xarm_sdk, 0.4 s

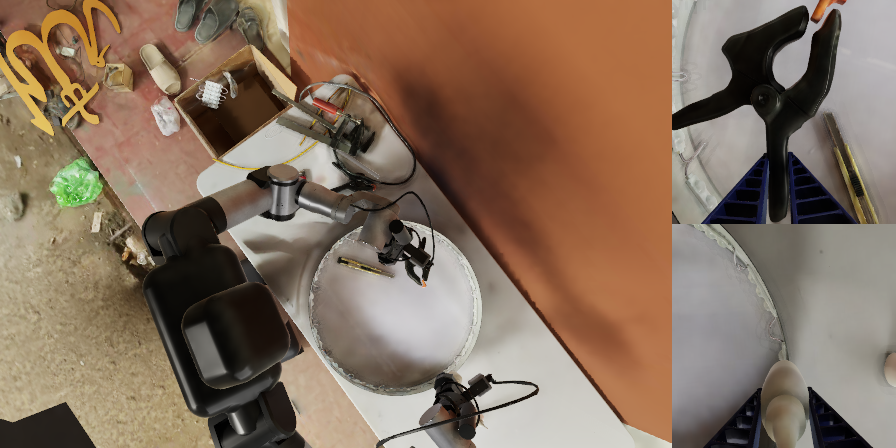R 446 -408 155, 41 9 -91, 19 -98 -1, 33. L 464 -30 109, 21 -37 -90, -87 -50 1, 16. Camera 269 1 1474, 4 9 -99, 91 -41 0
right.set_servo_cartesian([445.8, -407.8, 154.8, -179.7, -24.9, 11.0])
right.set_gripper_position(272)
left.set_servo_cartesian([464.4, -30.1, 109.5, 179.6, -25.3, -59.9])
left.set_gripper_position(133)

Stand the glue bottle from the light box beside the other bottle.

right.set_servo_cartesian([456.1, -484.0, 82.8, -179.8, -25.2, 0.9])
right.set_gripper_position(0)
left.set_servo_cartesian([473.0, -50.9, 46.1, 179.6, -24.7, -60.3])
left.set_gripper_position(0)
